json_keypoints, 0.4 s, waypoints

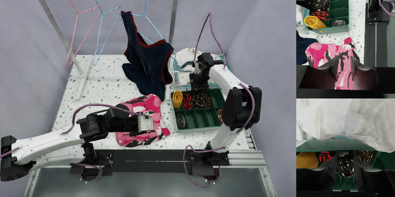R 364 -272 97, 26 2 -97, 10 -100 1, 39. L 111 13 202, 17 -85 -50, -98 -9 -17, 30. Camera -107 12 854, 48 0 -87, 0 -100 0
{"right": {"points": [333.4, -273.9, 213.3, 361.1, -242.2, 97.1, 367.0, -301.4, 97.6]}, "left": {"points": [90.7, 115.1, 262.0, 86.3, 10.6, 198.0, 135.8, 15.4, 206.7]}}

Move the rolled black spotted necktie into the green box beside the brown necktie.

{"right": {"points": [336.2, -274.1, 197.3, 365.6, -261.6, 81.2, 367.7, -281.7, 81.3]}, "left": {"points": [90.6, 115.1, 261.9, 86.4, 10.6, 197.9, 135.6, 15.4, 206.6]}}
